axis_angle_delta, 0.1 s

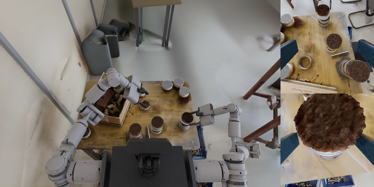R 437 -374 136, 8 66 -75, 99 -13 -1, 88. L 459 -8 405, -8 -62 -78, -99 13 -1, 94. Camera -121 28 1362, 55 0 -84, -1 -100 -1

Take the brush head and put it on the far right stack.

right position: 0.0 0.0 -0.3; rotation: 0.08 -0.12 -0.99 0.1; gripper: 8.4
left position: 0.0 0.0 0.0; gripper: 9.4
